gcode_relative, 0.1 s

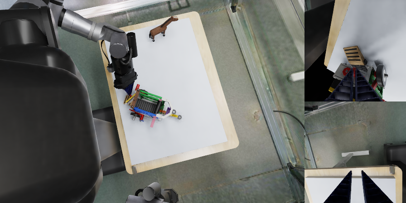R 201 -292 153, 18 -21 -96, -97 12 -21, 23. L 146 171 56, -10 -52 -85, 81 45 -37, 7. Camera 211 -50 995, 4 16 -99, 97 -24 0

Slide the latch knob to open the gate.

T1 G91 G1 X0.0 Y0.0 Z0.0 A0.0 B0.0 C0.0 S22.2
T2 G91 G1 X1.4 Y3.1 Z0.5 A1.8 B-4.1 C-4.6 S3.9
